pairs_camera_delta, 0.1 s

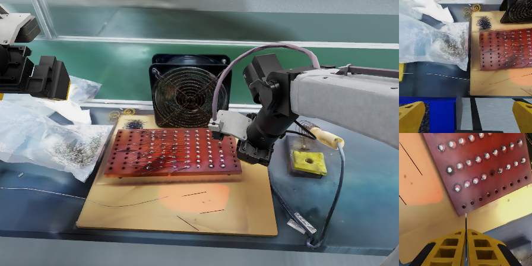R 101 45 609, -19 47 86, 32 -80 51, 0. L -277 -64 441, 1 33 94, 100 2 -2, 94. Camera 573, 0 -71 -71

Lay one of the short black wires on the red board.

R: position x=-50 y=-56 z=+25 rotation rx=+1.0 ry=-3.3 rz=-6.2 | L: position x=+0 y=+0 z=+0
